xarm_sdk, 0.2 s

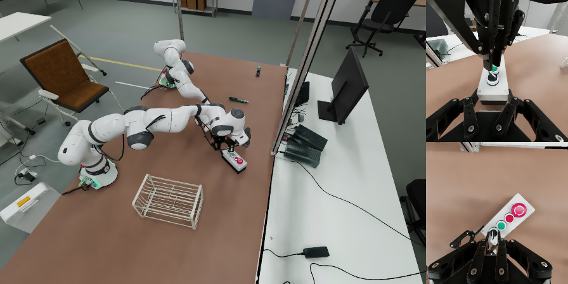R 706 -155 116, -3 13 -99, 17 -98 -14, 21. L 675 -134 51, 68 -48 -56, -58 -81 -1, 71. Camera 814 -944 1130, -18 61 -77, 96 30 1
right.set_servo_cartesian([705.6, -155.3, 116.0, -172.2, 0.6, 10.1])
right.set_gripper_position(205)
left.set_servo_cartesian([675.4, -133.7, 51.3, -179.4, -55.9, -36.0])
left.set_gripper_position(686)

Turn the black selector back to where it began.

right.set_servo_cartesian([699.7, -149.5, 111.0, -173.2, 2.7, 6.1])
right.set_gripper_position(207)
left.set_gripper_position(301)
